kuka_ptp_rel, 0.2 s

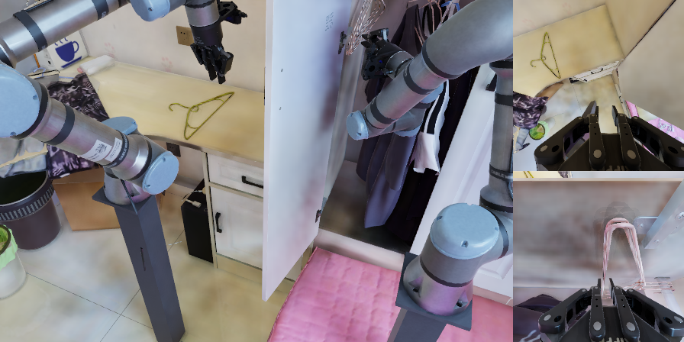R joints -46 -111 -126 56 87 -91, 556 -98 468, 75 67 1, -1 1 100, 20. L joints -109 -50 -119 -90 90 -1, 203 229 445, 17 -6 -98, -31 -95 0, 31. Camera -686 -273 974, 70 30 -65, 40 -92 0

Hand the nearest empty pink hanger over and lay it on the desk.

R: PTP_REL {A1 0.10, A2 -0.02, A3 -0.05, A4 0.16, A5 -0.20, A6 -0.05}
R: GRIP(17.7)
L: GRIP(30.4)
